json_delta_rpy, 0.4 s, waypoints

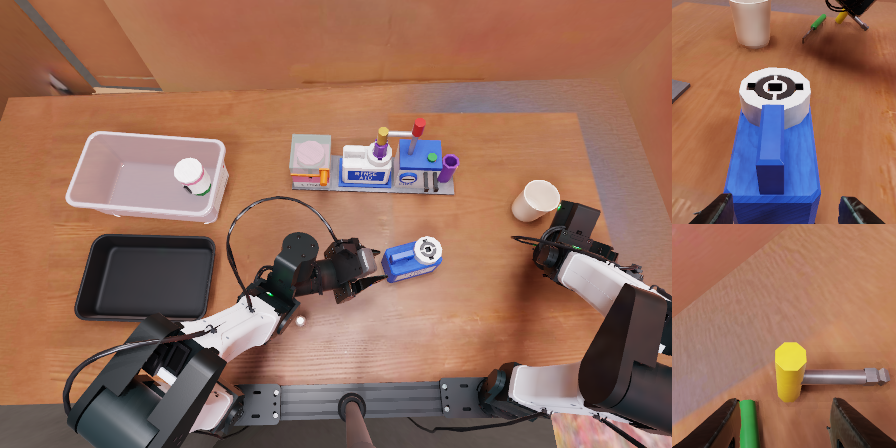R 221 -497 73, -8 -85 -51, -81 35 -47, 39. L 239 -39 115, 22 -92 -33, -97 -23 0, 45. Camera 68 36 801, 35 0 -94, -3 -100 -1

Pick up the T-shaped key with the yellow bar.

{"right": {"position": {"x": -0.1, "y": -0.1, "z": 0.2}, "rotation": {"roll": -0.1, "pitch": 0.0, "yaw": 0.0}}, "left": {"position": {"x": 7.1, "y": -1.7, "z": 1.8}, "rotation": {"roll": 0.0, "pitch": 0.1, "yaw": 1.6}}}
